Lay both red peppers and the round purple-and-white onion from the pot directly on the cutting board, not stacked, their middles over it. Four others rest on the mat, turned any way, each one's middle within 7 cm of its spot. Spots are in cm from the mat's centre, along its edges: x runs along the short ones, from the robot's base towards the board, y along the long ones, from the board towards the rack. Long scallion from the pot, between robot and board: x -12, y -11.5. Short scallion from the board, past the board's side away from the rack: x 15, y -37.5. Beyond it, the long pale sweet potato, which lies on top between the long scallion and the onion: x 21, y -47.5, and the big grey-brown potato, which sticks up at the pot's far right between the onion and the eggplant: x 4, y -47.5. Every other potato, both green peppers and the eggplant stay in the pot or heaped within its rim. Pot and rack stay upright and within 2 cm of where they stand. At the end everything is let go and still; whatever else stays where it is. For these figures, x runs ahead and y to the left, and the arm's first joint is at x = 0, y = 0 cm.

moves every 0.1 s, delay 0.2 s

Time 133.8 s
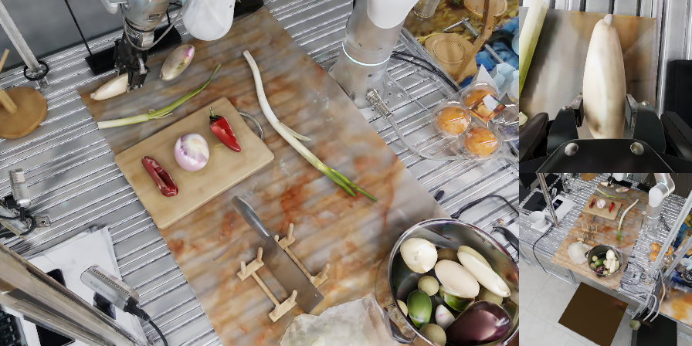C563 R417741439462592490554513417046e515573443

hold
hold
R499499501500500500524
R499499501500500500524
R499500501500500500524
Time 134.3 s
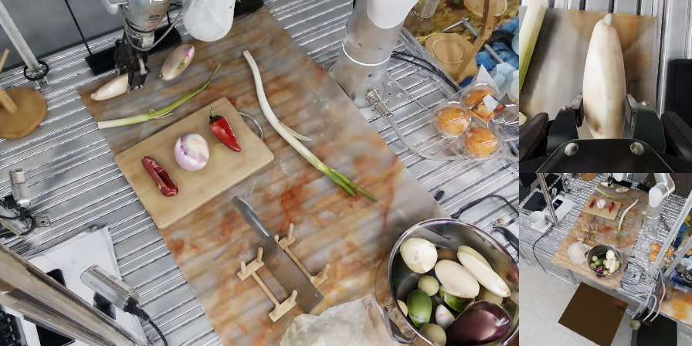C563 R417741439462592490554513417046e514573443

R499500501500500500520
R500500501500500500506
hold
hold
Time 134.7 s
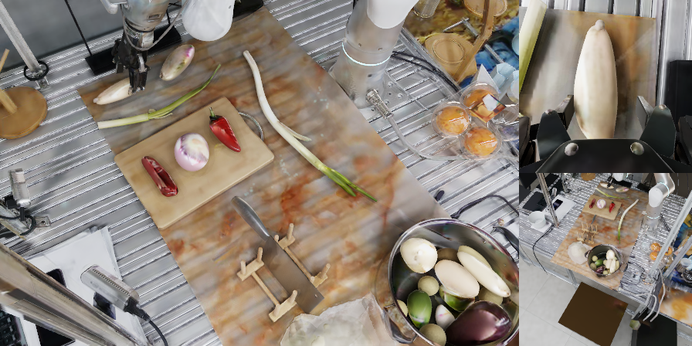C563 R417741439462592490554513417070e514573443

hold
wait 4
R503494501
R505489502
R505485502
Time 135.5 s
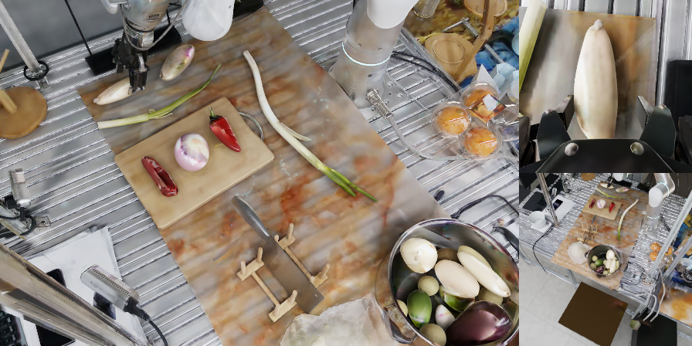C563 R417741439462592490554513417070e516572443

R503489502
R504489502
R506488502
R506485502
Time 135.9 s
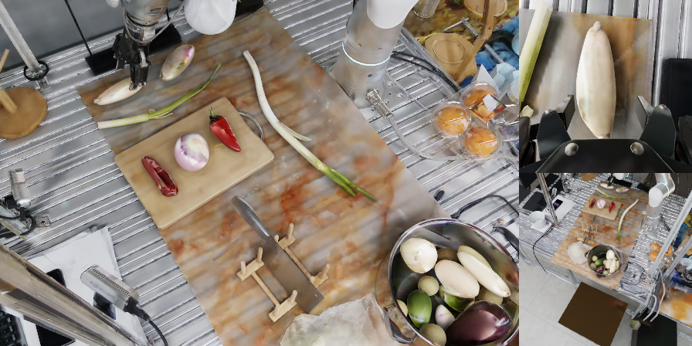C563 R419736440462592489555513417070e520569444

R504488502
R504489502
R505488502
R503491502
